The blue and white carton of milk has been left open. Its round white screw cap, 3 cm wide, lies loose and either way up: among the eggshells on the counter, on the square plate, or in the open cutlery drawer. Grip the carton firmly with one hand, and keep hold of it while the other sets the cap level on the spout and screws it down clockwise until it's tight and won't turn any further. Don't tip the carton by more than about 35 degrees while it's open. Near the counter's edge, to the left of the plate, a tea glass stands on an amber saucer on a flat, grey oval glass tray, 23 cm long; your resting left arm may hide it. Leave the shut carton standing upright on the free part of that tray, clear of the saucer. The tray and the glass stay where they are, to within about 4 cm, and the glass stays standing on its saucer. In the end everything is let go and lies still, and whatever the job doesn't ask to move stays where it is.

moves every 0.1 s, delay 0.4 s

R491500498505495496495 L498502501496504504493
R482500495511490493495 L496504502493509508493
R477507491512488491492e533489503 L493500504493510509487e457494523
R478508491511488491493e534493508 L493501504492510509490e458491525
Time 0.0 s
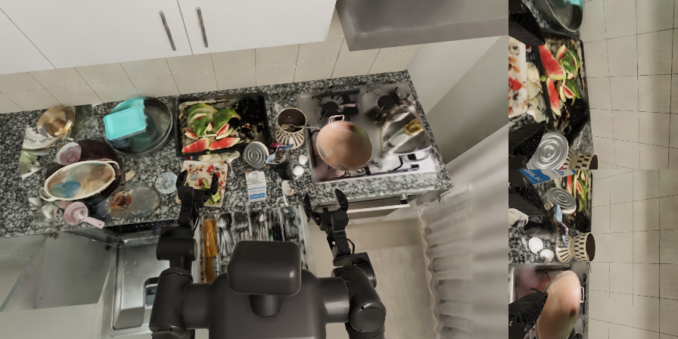C568 R556766339486525596599499515106e576744192 L441771362512529595599501487105e430762219

R476507492511487491492 L493501504492510510486
R477505493512487491494 L493500505493510510490
R478504493512487491492 L494501505493510510487
R479504494512488491494 L495503504492511509491
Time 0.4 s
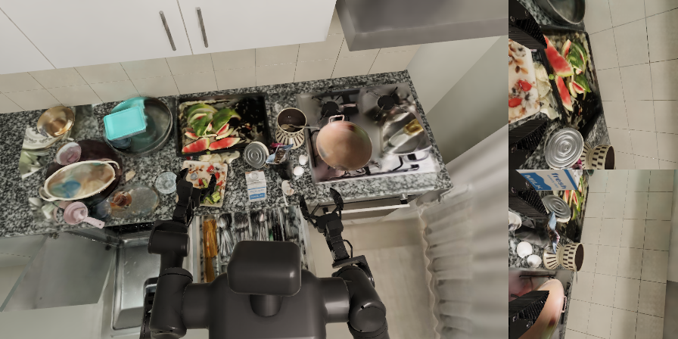C568 R550765338476511596596486525100e582742193 L440774362520540589597508475096e419761224

R479503494513488491492 L495503504491511509487
R478503494513488491494 L493504504491510510490
R478503495513488491492 L494503504492510510486
R479502495513488491494 L495504503492511509490
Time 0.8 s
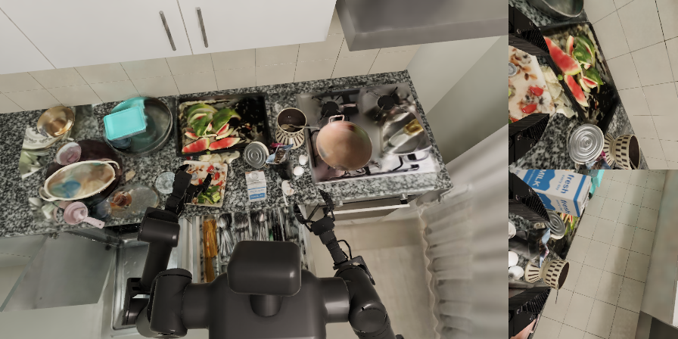C568 R541766334459498591587468538092e589743198 L438775363526553581590517460082e406756235

R479502495513488491492 L495505503492511509488
R479502495513488491494 L494506504491510510492
R479502495513488491492 L494506503491510510489
R480501495513488491494 L493505504492510510492
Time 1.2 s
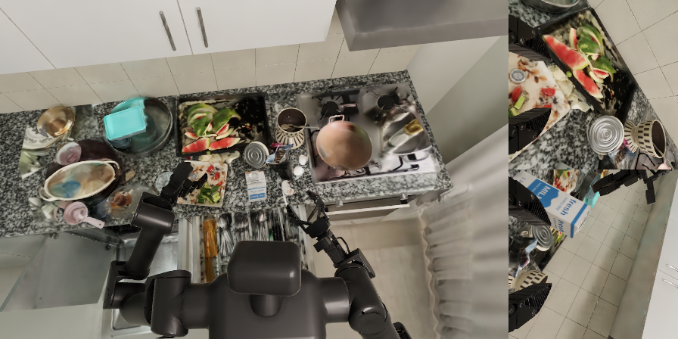C568 R532766331443487581575450544084e592747206 L435777364530567569580522444068e394747247

R480501495513488491492 L493507504492510510491
R479500496513488491494 L493508504492510509494
R479500496513488491492 L493509504491510509493
R479500495513487492494 L492510504491510510495
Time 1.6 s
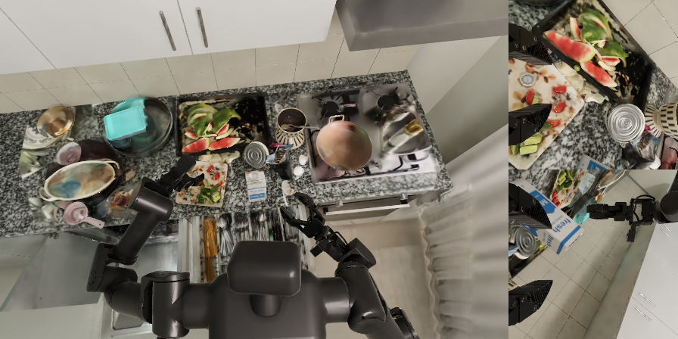C568 R523767328428481567559433545076e594751216 L433780364530578555568523430056e386737258

R480500495513487492492 L493511504492511510495
R480500496514488491494 L493512503492511510500
R479500495514488491492 L493513503491510510500
R479499495514488492494 L494514504491510509500
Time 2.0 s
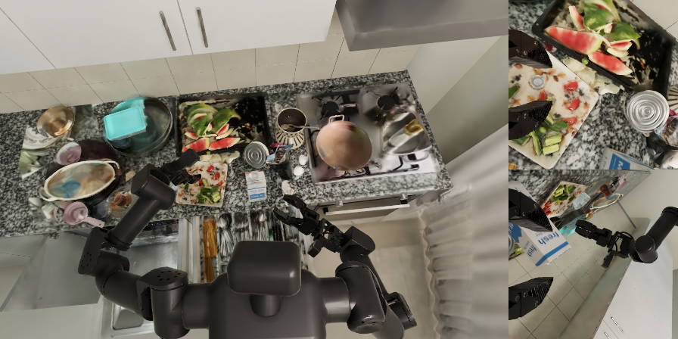C568 R514767325416480550543419540067e596754227 L431783365526588540554521418048e384727268

R479499495513488492492 L495514504492510509500
R479499495513488491494 L493515503492510510500
R487499498508493495500 L497509502495506506500
R489498498507494496494 L497508502495505505500
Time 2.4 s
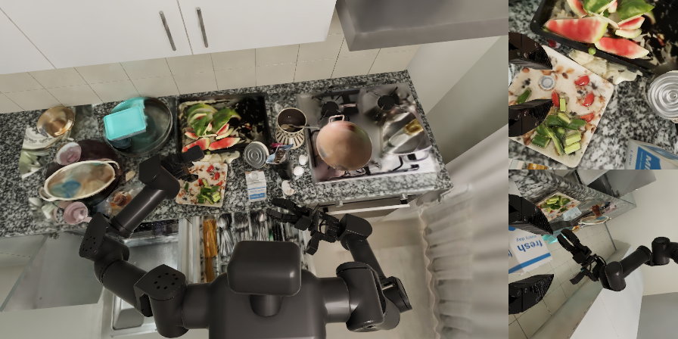C568 R506768322406484530525408529059e595756239 L428788366519595524538516409044e385722277

R487501495508492495495 L496508502495507505500
R486499496509492495500 L497509502495507506500
R492498499505496497500e504496513 L497506501497503504500
R494499498504496498495e506495511 L499505501497503503500
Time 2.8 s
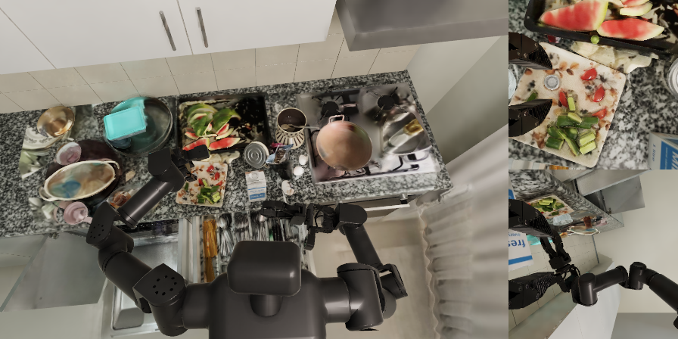C568 R499768320402489515513402517053e594756248 L427793367511599513526510404044e389720283

R494501497504495497495 L498505501497503503500
R492500498505495497500 L498505502497504503500
R492501498505496497500 L498505501497504503500
R492500497505496497500 L497505501497503503500
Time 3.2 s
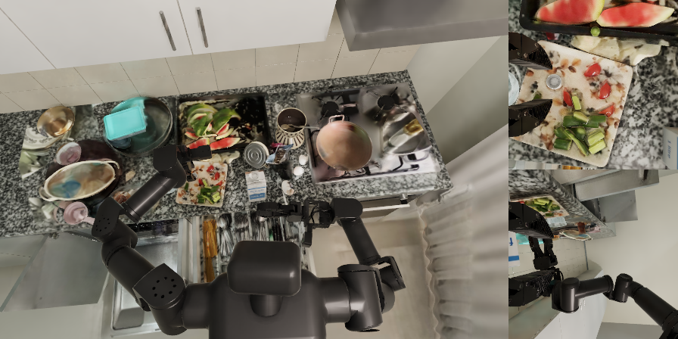C568 R495768319400494506507401509048e594756253 L425796367506600507519505402044e392719287

R493499497504496497500e505495511 L498504501497503503500
R496499499502498498500e506495508 L499502501
hold
hold
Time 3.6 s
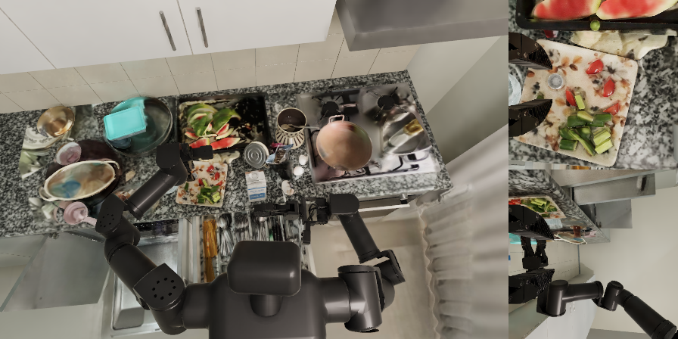C568 R492769318400498500502400503045e594755257 L424798367502600502513502401044e394719290

hold
hold
L500503501
L499506502
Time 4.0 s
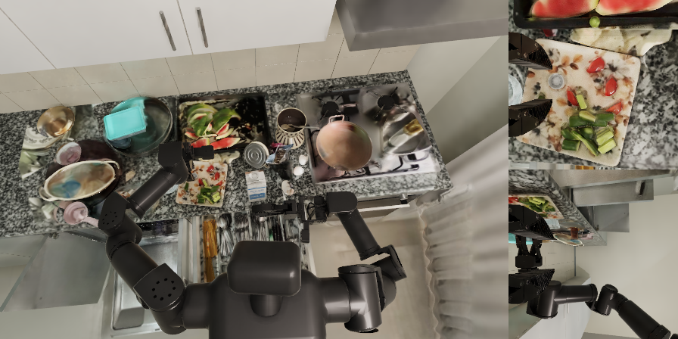C568 R491769317400500498500400500044e595754260 L424799367500600500511500401044e395719291

L499508503
L499508502
L499508501
L499506500
L500507499
L501508500
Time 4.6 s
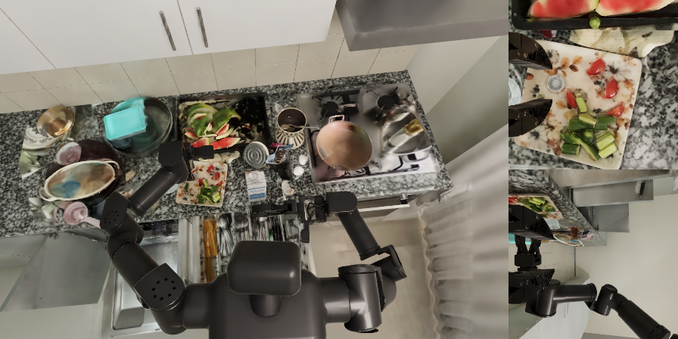C568 R491769317400500498500400500044e595754260 L424800369500600500511500401044e396719291

L501509499
L500509499
L500509498
L500509498
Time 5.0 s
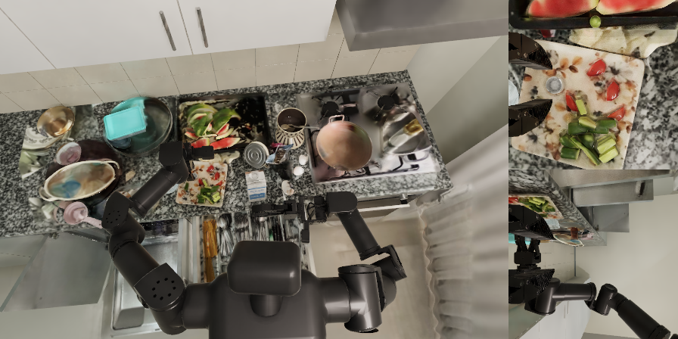C568 R491769317400500498500400500044e595754260 L423803369500600500511500401044e397720292

L501509499
L501509499
L501509499
L501509499
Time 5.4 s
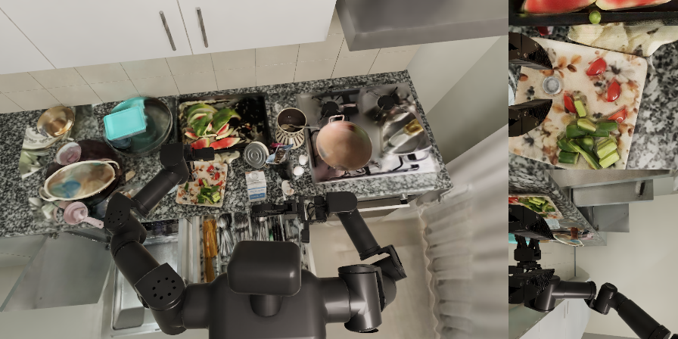C568 R491769317400500498500400500044e595754260 L423806369500600500511500401044e398722292

L501508499
L501508499
L500508499
L500508499
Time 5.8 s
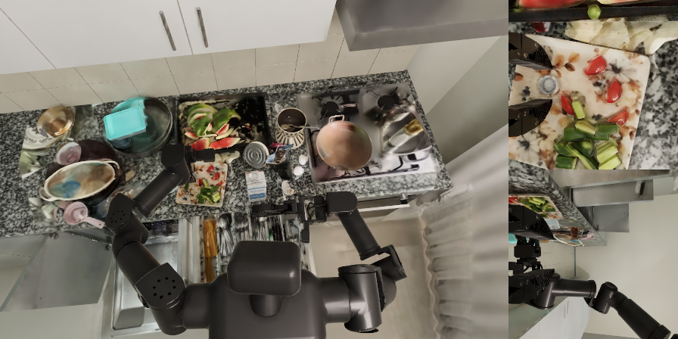C568 R491769317400500498500400500044e595754260 L423809369500600500511500401044e399723292

L500508499
L501507499
L501507499
L500500500
